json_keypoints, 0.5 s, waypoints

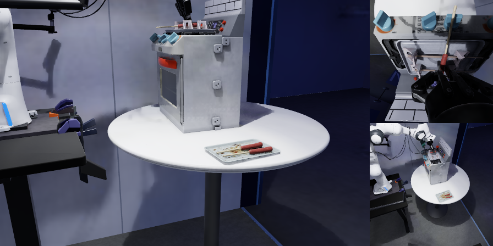R 695 55 417, 34 -5 -94, 14 99 0, 19. Camera 134 -1094 367, 41 86 -29, 90 -43 0
{"arm": {"points": [653.9, 60.7, 529.1, 692.5, 35.6, 416.5, 698.0, 74.7, 416.6]}}

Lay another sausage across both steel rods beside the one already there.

{"arm": {"points": [653.1, 41.8, 567.2, 690.9, 16.6, 454.4, 696.7, 55.9, 454.5]}}
